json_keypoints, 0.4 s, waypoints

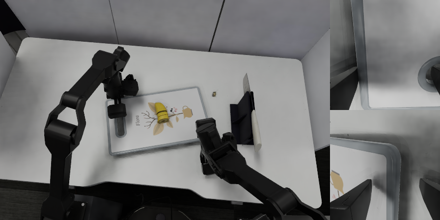R 290 -136 35, 53 14 -83, -80 -24 -55, 48. L 403 189 18, -15 -3 -99, -95 -27 16, 69. Camera 36 -12 896, 38 2 -92, 9 -100 1
{"right": {"points": [226.2, -152.5, 134.9, 317.6, -127.8, 53.6, 263.0, -143.9, 15.9]}, "left": {"points": [421.9, 192.4, 136.5, 361.3, 177.1, 24.9, 445.4, 201.2, 11.0]}}

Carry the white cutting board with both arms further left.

{"right": {"points": [230.1, -152.2, 136.8, 321.6, -127.6, 55.7, 266.9, -143.4, 17.9]}, "left": {"points": [422.8, 193.1, 136.3, 368.6, 179.4, 24.0, 438.0, 198.9, 11.9]}}
